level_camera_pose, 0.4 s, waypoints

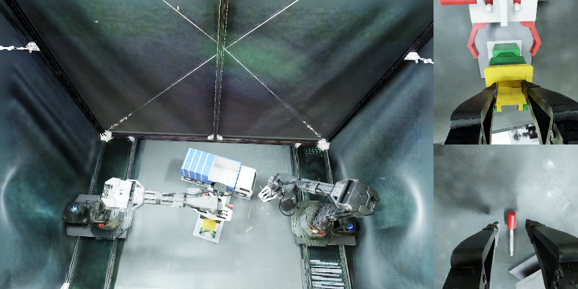R 294 1223 332, 3 100 -5, -85 0 -53, 30. L 10 1115 202, -1 100 -1, 96 1 -28, 30. Camera 1257, 3 90 44, 100 -3 0
R574806333503600495415500447030 L503779301499600499596501472030

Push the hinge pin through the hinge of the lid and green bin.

R574811333504600494415500447029 L503779301499600499596500472000
